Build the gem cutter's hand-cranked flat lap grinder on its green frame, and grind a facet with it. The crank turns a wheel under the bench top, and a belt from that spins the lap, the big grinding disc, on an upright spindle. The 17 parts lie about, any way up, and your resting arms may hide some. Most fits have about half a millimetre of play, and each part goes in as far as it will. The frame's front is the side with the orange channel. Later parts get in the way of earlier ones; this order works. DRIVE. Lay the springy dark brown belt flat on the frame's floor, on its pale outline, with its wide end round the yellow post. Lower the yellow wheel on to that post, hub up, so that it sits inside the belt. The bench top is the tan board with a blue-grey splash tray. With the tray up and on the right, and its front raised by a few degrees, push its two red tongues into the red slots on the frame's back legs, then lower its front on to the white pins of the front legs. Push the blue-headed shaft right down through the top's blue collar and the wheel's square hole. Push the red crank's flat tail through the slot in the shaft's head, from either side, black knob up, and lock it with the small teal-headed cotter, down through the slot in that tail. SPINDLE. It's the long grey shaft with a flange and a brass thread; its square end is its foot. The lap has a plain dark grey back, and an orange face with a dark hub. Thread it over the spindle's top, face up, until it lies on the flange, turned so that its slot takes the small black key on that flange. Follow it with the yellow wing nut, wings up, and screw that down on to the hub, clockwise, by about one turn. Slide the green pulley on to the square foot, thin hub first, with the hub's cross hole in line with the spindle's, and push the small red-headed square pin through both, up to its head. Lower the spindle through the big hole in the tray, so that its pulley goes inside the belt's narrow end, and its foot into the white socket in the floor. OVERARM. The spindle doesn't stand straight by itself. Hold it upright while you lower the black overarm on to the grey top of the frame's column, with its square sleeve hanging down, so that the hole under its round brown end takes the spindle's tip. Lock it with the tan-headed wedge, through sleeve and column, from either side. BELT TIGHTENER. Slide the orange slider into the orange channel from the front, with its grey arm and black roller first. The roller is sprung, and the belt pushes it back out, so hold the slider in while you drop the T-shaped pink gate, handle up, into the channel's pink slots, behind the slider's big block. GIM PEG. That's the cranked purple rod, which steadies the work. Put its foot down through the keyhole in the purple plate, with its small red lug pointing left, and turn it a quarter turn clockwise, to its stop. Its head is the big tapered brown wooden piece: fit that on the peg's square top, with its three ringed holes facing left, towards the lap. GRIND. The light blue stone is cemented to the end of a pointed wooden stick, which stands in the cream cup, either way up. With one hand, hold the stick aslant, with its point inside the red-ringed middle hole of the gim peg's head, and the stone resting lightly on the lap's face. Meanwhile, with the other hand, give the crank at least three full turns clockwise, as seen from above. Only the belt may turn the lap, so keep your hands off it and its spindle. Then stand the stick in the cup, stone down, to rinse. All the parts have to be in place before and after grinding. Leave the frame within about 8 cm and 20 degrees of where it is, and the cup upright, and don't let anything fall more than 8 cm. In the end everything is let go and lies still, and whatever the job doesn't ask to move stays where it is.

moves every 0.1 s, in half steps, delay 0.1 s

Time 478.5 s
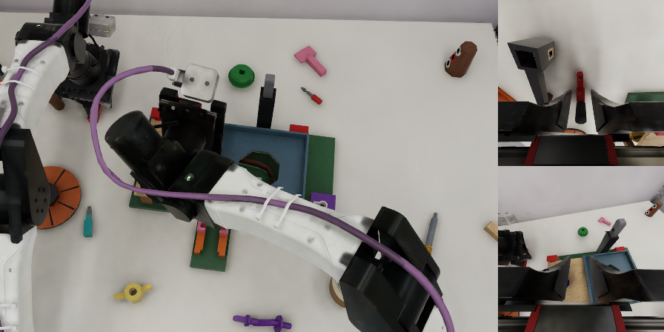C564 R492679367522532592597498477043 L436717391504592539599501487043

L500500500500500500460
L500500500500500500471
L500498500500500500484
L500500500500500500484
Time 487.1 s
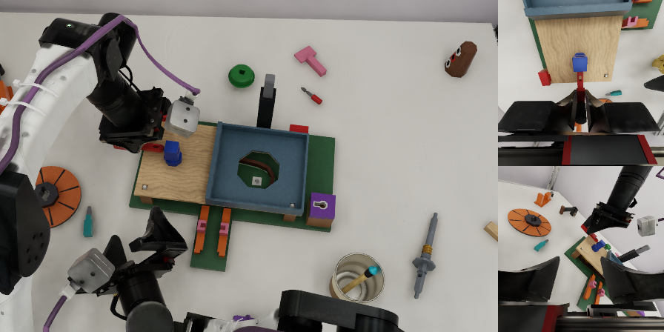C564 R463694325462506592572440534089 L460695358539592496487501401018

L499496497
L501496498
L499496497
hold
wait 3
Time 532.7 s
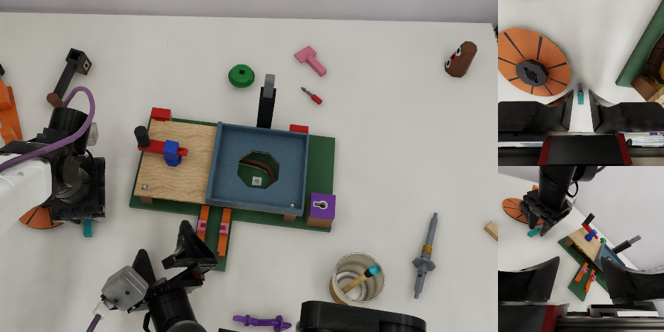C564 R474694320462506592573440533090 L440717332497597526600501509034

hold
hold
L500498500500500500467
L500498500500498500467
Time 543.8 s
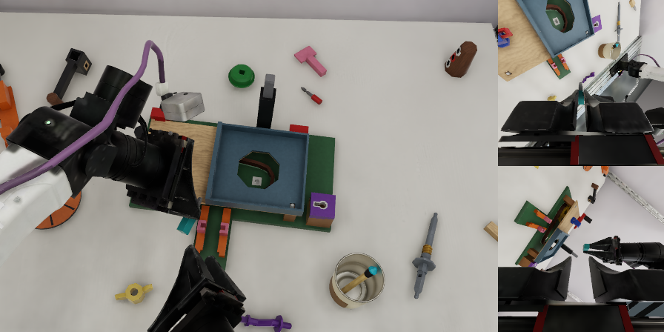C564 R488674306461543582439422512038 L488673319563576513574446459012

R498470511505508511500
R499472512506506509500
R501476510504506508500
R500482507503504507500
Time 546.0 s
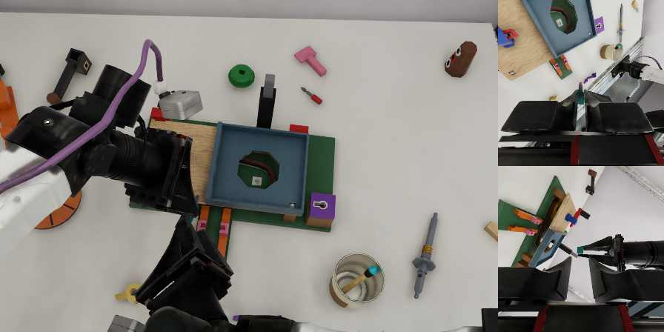C564 R486672316466540585444418516038 L487673320562577515575448459012

R483514503494494501500 L507496490496504495490
R484514502496492499500 L508496488495504497490
R484514502496492499500 L508496488495504497490
R484514502496492499500 L508496488495504497490
R484512502496494499500 L506496487495502497490
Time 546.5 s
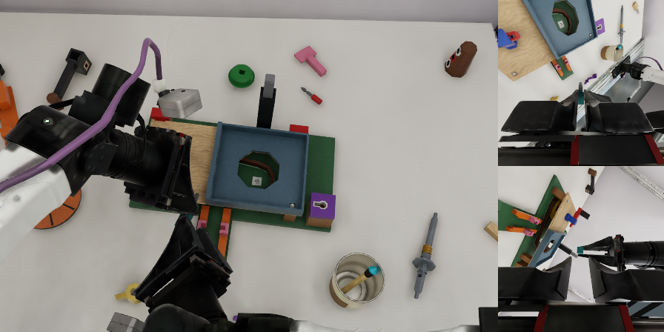C564 R486672316466539586444418516038 L487673321561577516575448459012

R486512500494494501500 L506496487495502497490
R486512500494494501500 L506496487495502497490
R486512500494494501462 L506498487495502497490
R486512500494494501462 L506498487495502497490
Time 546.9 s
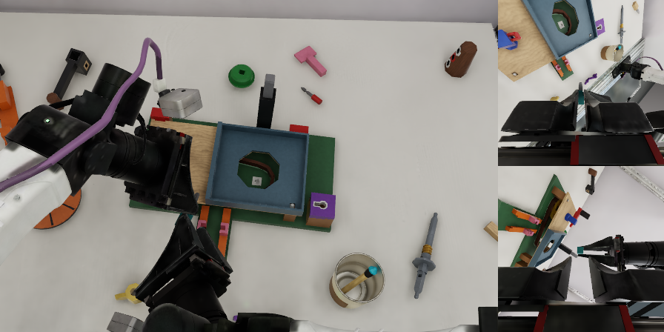C564 R485672316466540585444418516032 L487673321562577515575448459012

R486512500496494499475 L505498489
R492514497497494498500 L501498496
R492514497497494498500 L501498496
R492514497497496498500 L501498496
R492514497496496499500 L501498496
R492514497496496499500 L501498496
R492514497497496498500 L501498496
R492514497497494498500 L501498496
R492514497497494498500 L501498496
R492514497497496498500 L501498496
R493514496496496499500 L501498496
R492514497496496499500 L501498496
R492514497497496498537 L501498496
R493514496497494498537 L501498496
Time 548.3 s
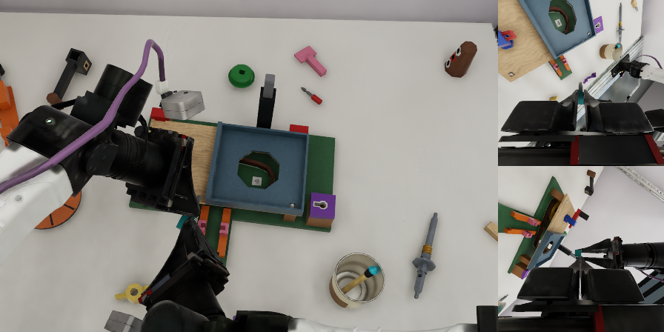C564 R485672317466539585445418516004 L487673320562577514574448458012

R492512497497496498532 L502498494
L499500494
R506494499 L494502506
R506494499 L494502506
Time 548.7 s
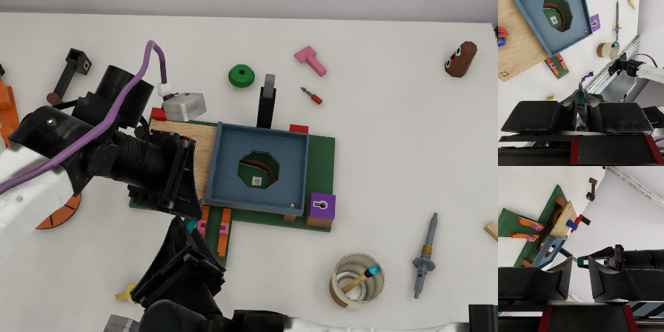C564 R483675317463542583444419516035 L488673318564576512573445459012

R506494499 L494502506
R511490488 L494502506
R512486479 L494502506
R515484474502500501500 L494502506
R519482474 L494502506
R523478472 L496502507
R528476476 L496502507
R533474476 L496502507
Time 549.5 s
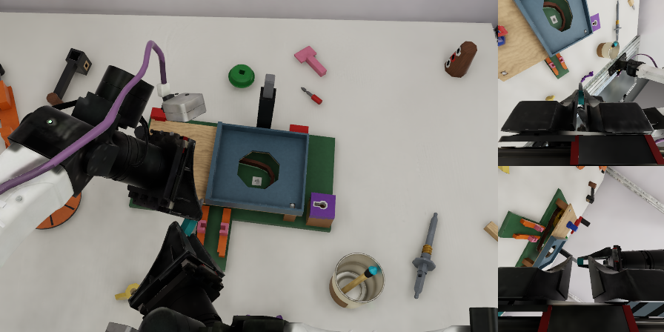C564 R482675314462542582443419515035 L488673318564576512573445460012

R534476477503506499500 L496502507
R535480480503508499500 L496502507
R533484483504508498500 L497504505
R531486489504508498500 L498502503
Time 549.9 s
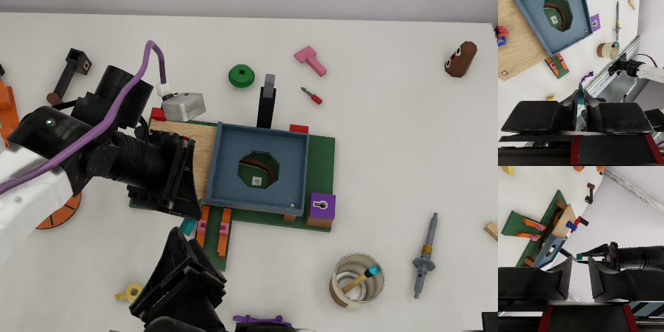C564 R483673312461543582444419516035 L488673318564576512573445460012

R529484493504506498500
R528484494504506501500
R528482494504506501500
R525484495504506501500
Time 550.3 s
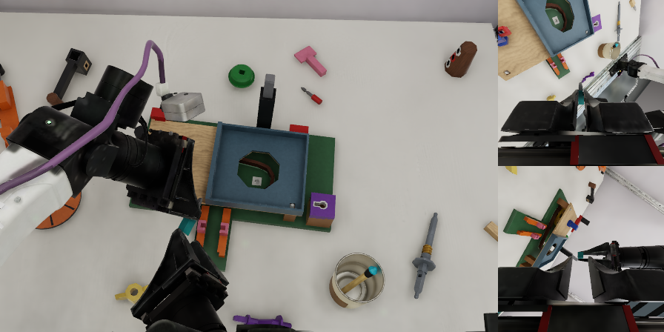C564 R484672311462542582444418516035 L488673319563577513574446460012

R519496496
R511508498
R506514499
R500510500
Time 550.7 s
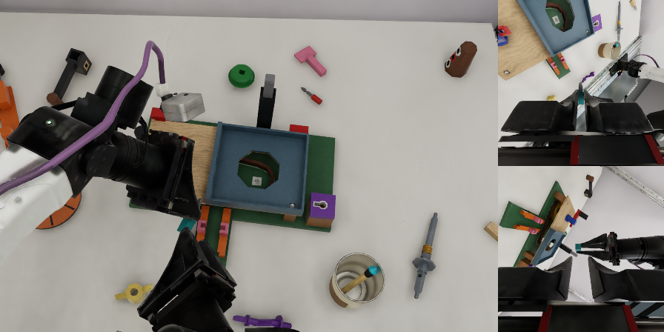C564 R487670311464541584445418516035 L488673319563577513574446460012

R497506501
R496504499
R496504499
R496504499
R496504499
R496504499
R496504499
R496504499
R496504499
R496504499
R497504501
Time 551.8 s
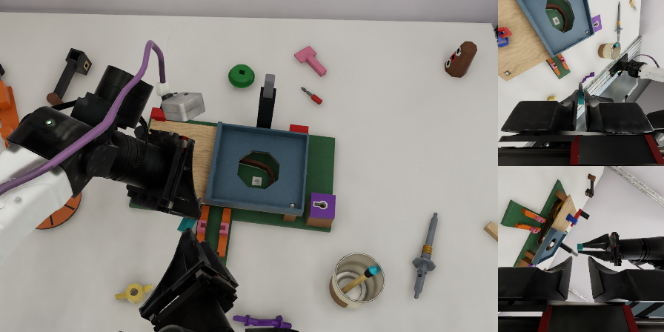C564 R487671311464541584444419516035 L488673319563577513574446459012

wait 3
R501496496 L499500502
R504494491503496499500 L499500502503498499490
R507492486504496498500 L498500503504498498490
R511490483506494499500 L498498503505496496490
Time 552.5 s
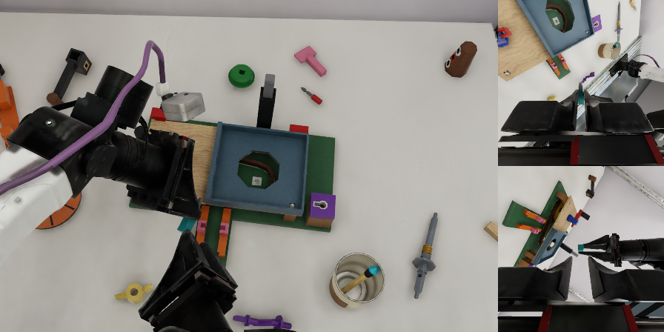C564 R487672310464541583443419515035 L488673319563576513574446459012

R513482484507496500500 L498496506505496496490
R513476492506498502500 L500496507504496498490
R511468498506500506500 L500498507
R511466502504502508500 L501500506
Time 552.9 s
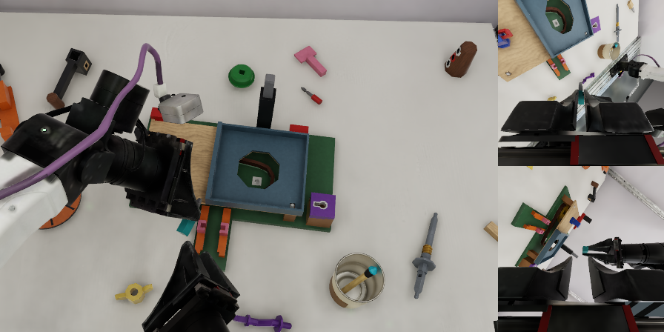C564 R487674307462542583440421513035 L488673319564575515573446458012

R511468505506502506500 L499500504
R511470505506502506500
R511470505506502506500
R511474505506504506500
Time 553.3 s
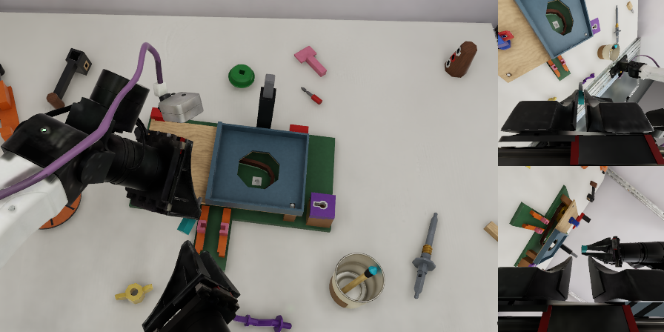C564 R487673307462541583440421512035 L488673319564575516573446458012

R508482503504504505500
R503494502
hold
R500504500
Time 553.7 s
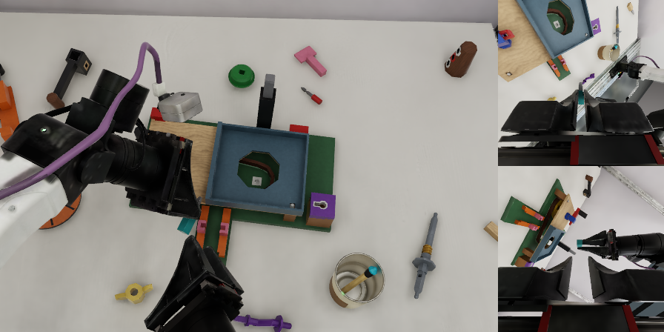C564 R488669308462538584443419511035 L488673319564575516574446459012

R498506499
R498506499
R498506499
R498506499
R498506499
R498504499
R498504499
R498504499
R498504499
R498504499
R498504499
R498504499
R500504500
R500504500
R493512514
R487518527497500498500
R483520532
R479514534
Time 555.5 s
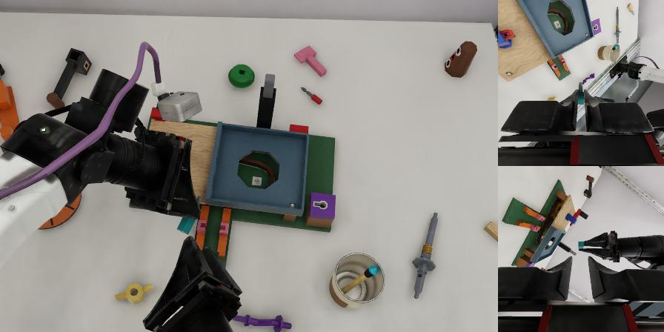C564 R488671309463539584442420512035 L488673319564575516574446459012

R479502532
R478494526499496504500
R479488520500496507500
R478486519500496507500
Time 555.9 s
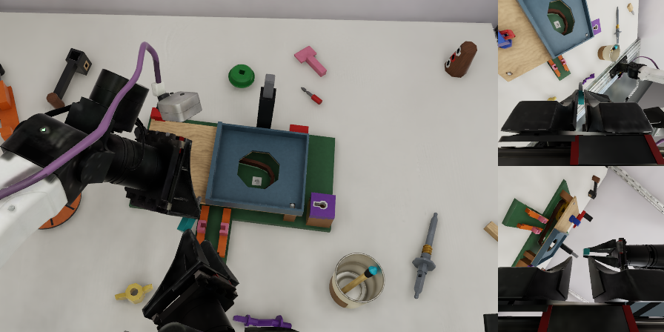C564 R487675313465541584440421513035 L488673319564575516574446459012

R479486520500498507500
R477488523500498507500
R476488525500498507500
R478486522500496507500 L504500498
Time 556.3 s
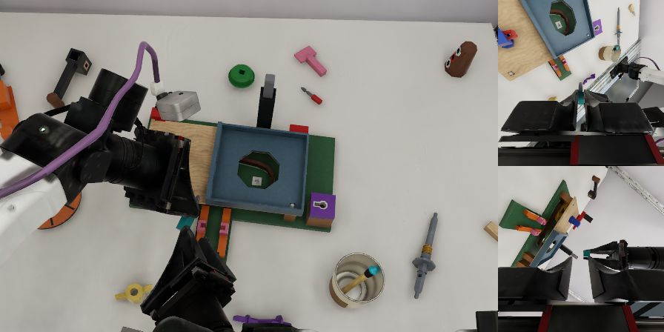C564 R486676314465540585440421513035 L487673320563576518575447460012

R479484517500496507500 L506498494
R481484514498496506500 L507498493
R481486511498496506500 L506498494
R482486509498496506500 L506498494
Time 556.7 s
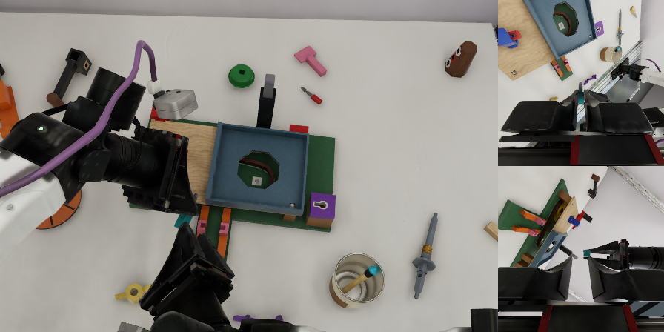C564 R486676315465540585440421512035 L486673320562576518575448460012

R482486509498496506500 L506498494
R483486511498496506500 L506498494
R486488507498496506500 L506498494
R494490501
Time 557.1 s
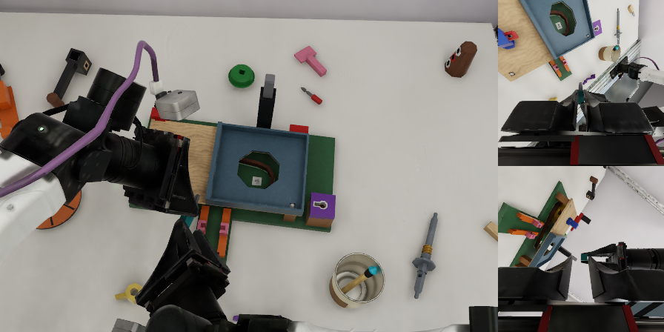C564 R484675316463540584441420512035 L487672319564575517574446459012

R499492497
R502494497 L495502504
R504494498 L496502502
R504494498 L496502502
R504494501 L496502502
R504494501 L496502502
R506494502 L496502502
R504494501 L496502502
R504494501 L496502502
R504496501 L496502502
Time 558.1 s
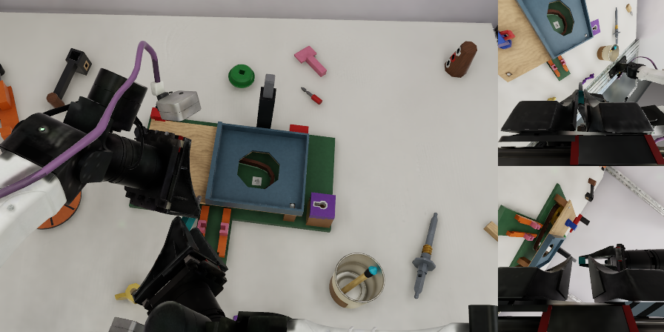C564 R483675317462540583442420512035 L488672319564575516573446459012

R504496501
R504496501
R503496499
hold
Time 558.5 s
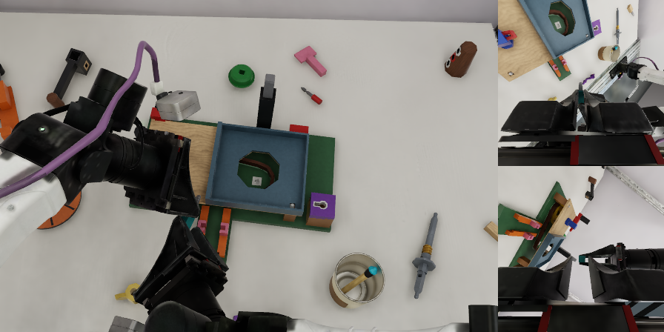C564 R483675317463540584442420512035 L487672319564575517574446459012

hold
hold
R502498501500500500464
R502500501500500500464
R500500500500500500475
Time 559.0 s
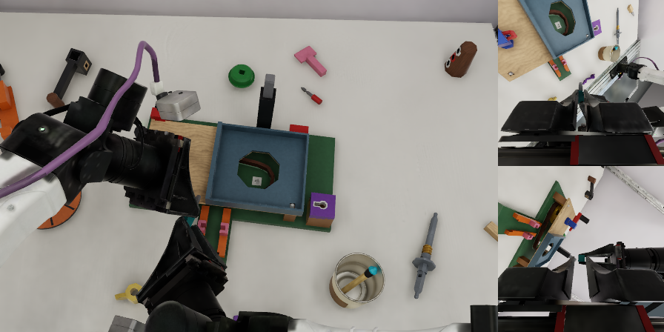C564 R483674317463539584443419512012 L487673319564575517574446459012

R501504498499500497489
R503504499499500497489
R503504499499500497489
R502504501
R503504499
R503504499
R501504498
R503504499
R502504501
R502504501
R503504499
hold
R501504498
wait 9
L500500500500500500524
L500500500500500500524
L500500500500500500521
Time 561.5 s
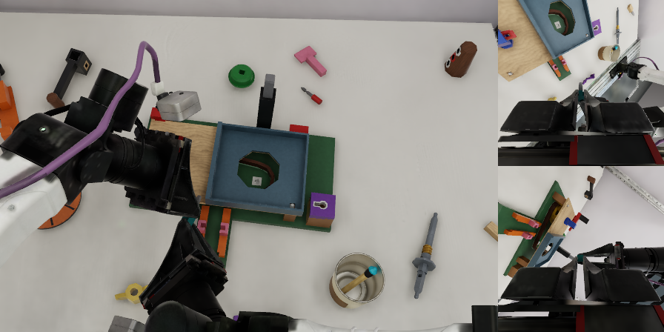C564 R484675317464541584440421512012 L487673319564575516574446460033

R496496502
R493492503502500508490
R493490503502500508490 L502498504
R493492500502500508490 L502498504
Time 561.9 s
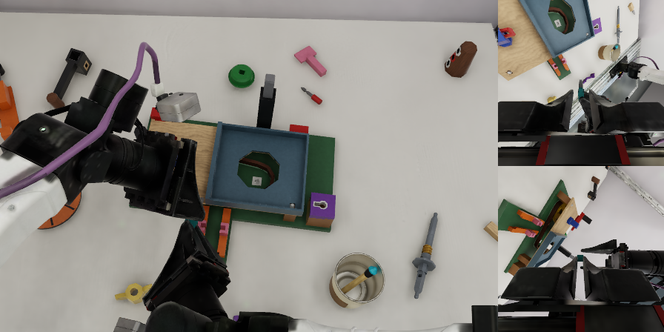C564 R484675317464541584439422512012 L487673319563576516574446460035

R493492500500500507490 L501496503
R494494501501500506490 L499494502
R497496501 L499494502
L499494502
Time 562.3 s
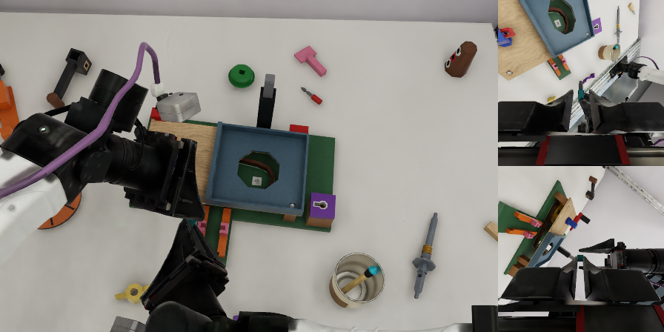C564 R484674317463540584441420512012 L487673319563576516574446460035

L499494502
L499494502
L499494502
L500494500
L500494500
L499494502
L500494500
L500496500
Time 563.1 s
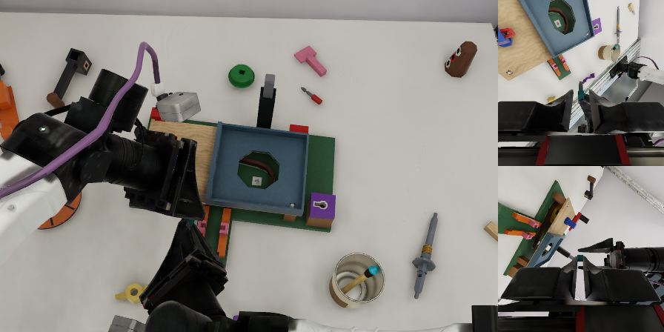C564 R484674317463539584442419512012 L487672319564575516574446460035

hold
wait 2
L486484496
L471468493
R494502508488500507490 L459452489500500500540
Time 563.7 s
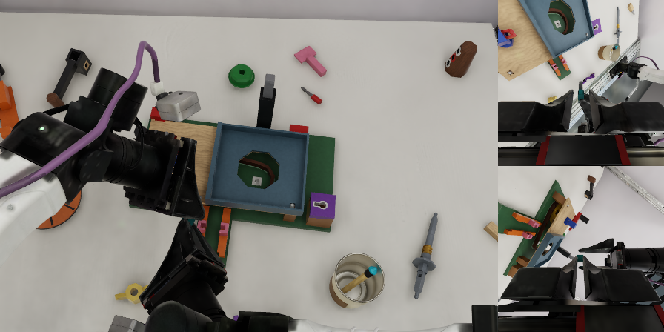C564 R484674317463539584442419512012 L487672319563576516574447459035

R486502517478500514490 L455442484501502498540
R476502529468500522490 L450462503502500494540
R464498536461500529490 L445486525503498488519
R464504532466498525490 L453506534502498487514
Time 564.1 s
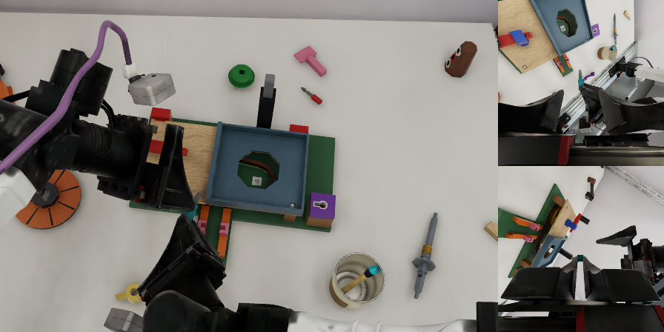C564 R483673319462543582448417519012 L479664321564574521574447459081

R464516524464496522490 L466528544503498485506
R465526520464494517490 L481548550507502483500
R463526523462494518490 L485564562508500481500
R465518527462496521490 L481578572511498481500
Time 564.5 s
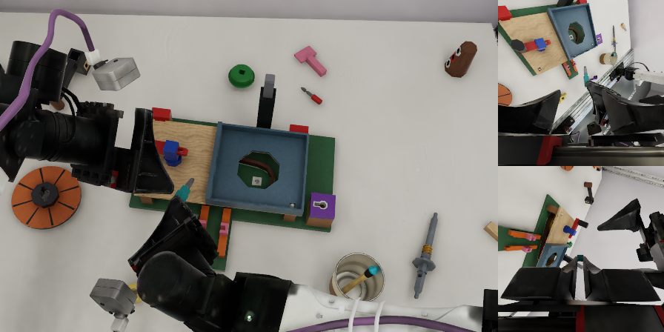C564 R479672326457549576460415533012 L471666328568568527572444460091

R467516528461496522490 L479580575513496480500
R469516525461496522490 L478578572516498479500
R470516523461496522490 L473578566519498479500
R470514523461496522490 L471578562522498478500
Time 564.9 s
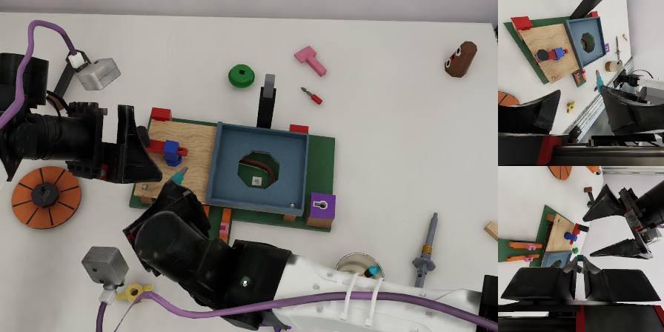C564 R477672332453555569471416546012 L466676337571562534570440461091

R469514521461496522490 L468580555523498479500
R471512522460496524490 L464580546525498481500
R475512519458496523490 L459580540527498482500
R476510518458496523490 L457578532528498483500
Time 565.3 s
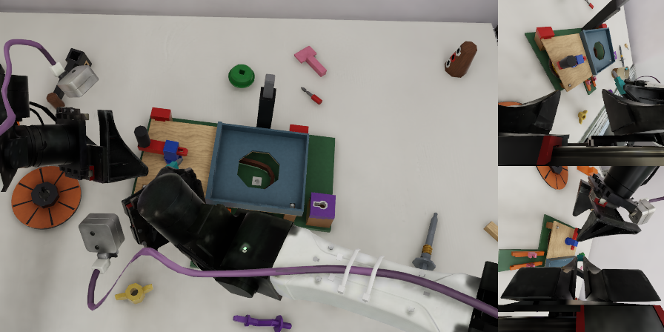C564 R475672336449559563480421558012 L460686342573554542568439460091

R476508522454496525490 L473556523522500486500
R476506525451496530490 L492534516517504489500
R479506527447498532490 L506514509512506493500
R482506527445498533490 L511510502506506494500
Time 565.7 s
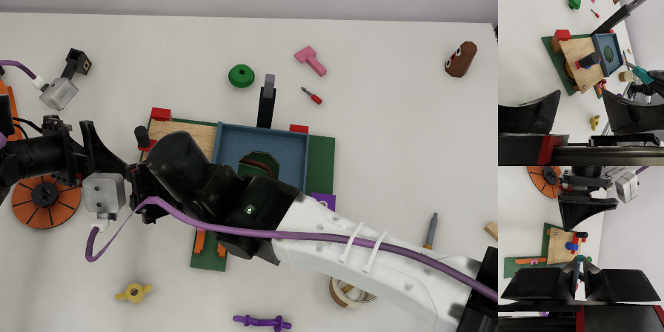C564 R475672343442562553493432573012 L454693346574545549566440455091

R484504523442498533490 L509518497501506496500
R485502519442496533490 L510520492499506494500
R490502515441496535490 L508520491498504496500
R494502513441494535490 L506518492
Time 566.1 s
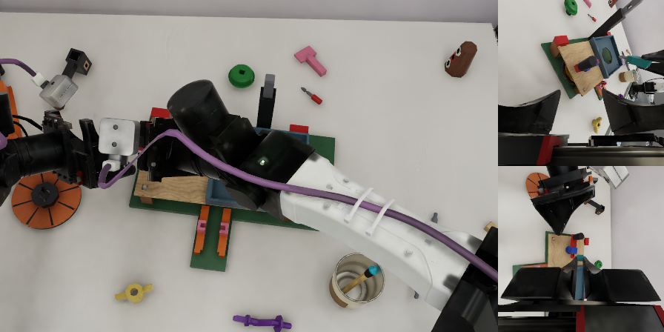C564 R475671351435563542507450586012 L455694346576543548564440453091

R497502512441494535490 L503508495
R497500512441494535490
R499504512441494535490
R502508508441492535490
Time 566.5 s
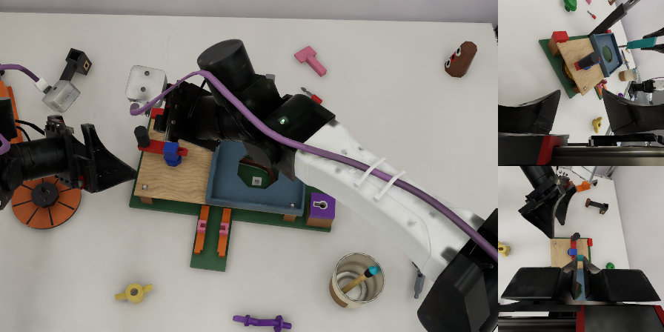C564 R478671357427561530517473595012 L455695346576543548564439453091

R497508498453490527490
R491516489467488521490
R484518480477488516490
R483518479484486513490
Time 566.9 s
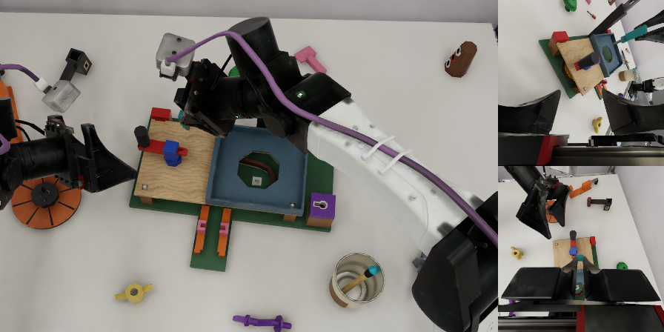C564 R481672359422558522521491597012 L455695346576543548564439453091

R484526484488488511490
R487530487489488509490
R486532488490490508490
R487532491490490508490
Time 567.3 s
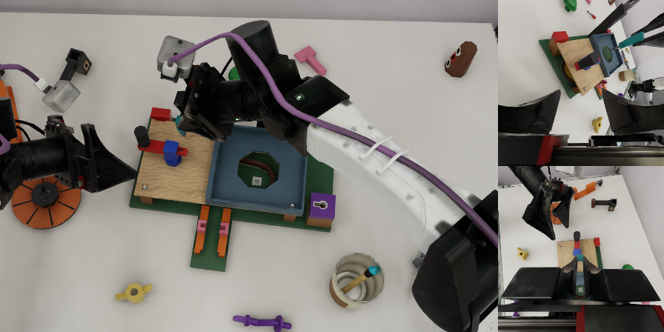C564 R480675358420557519519495598012 L455695346576543548564439453091

R490530493492490509490
R490528493493490507490
R492526494494490506490
R490518493494490506490
